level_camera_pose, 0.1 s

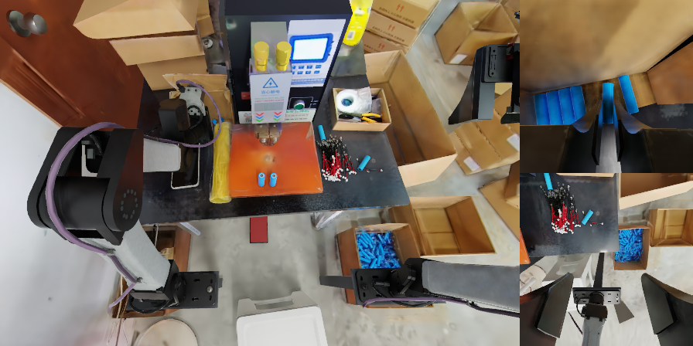R 381 329 249, -1 88 47, 100 0 1, 87. L -149 619 425, 23 49 84, 97 -15 -18, 14. Camera 642, 1 92 40, 100 -1 0
R595582312499588547600500501087 L463655356523549584597485482014

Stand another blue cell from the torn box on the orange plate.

L461653350521554581598485484000
